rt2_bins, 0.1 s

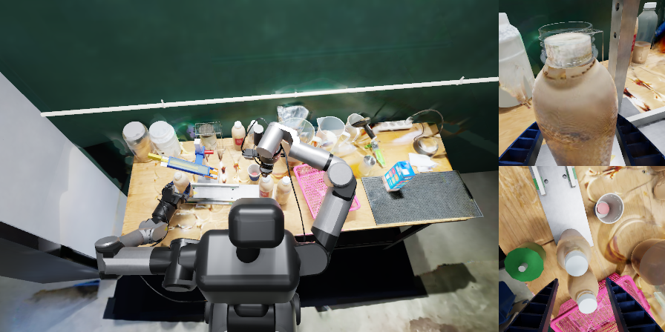R 414 -89 300, 13 4 -99, 95 -30 11, 55. L 441 341 133, 93 -30 -20, -31 -95 0, 72. Camera -181 -18 1344, 51 1 -86, -1 -100 -2

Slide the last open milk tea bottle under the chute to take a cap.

0 128 128 128 128 128 128 116 128 124 128 129 128 127 114
